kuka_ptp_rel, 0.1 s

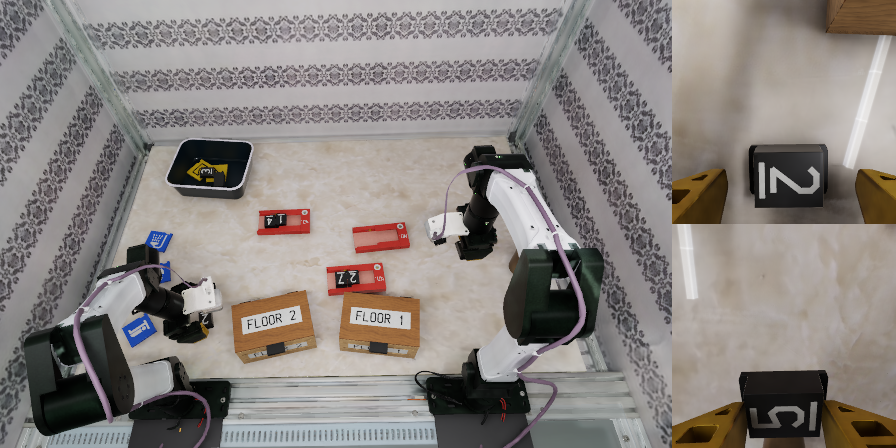R joints 0 92 77 -76 0 -96, 279 -306 135, -1 0 -100, 99 11 -1, 33. L joints 14 71 31 -50 23 91, 172 285 25, 10 -36 -93, -97 -25 -1, 61. Camera -167 -41 893, 56 2 -83, -1 -100 -3

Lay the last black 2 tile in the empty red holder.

R: GRIP(26.5)
L: PTP_REL {A1 0.02, A2 -0.06, A3 0.09, A4 -0.08, A5 0.01, A6 0.03}
L: GRIP(61.6)
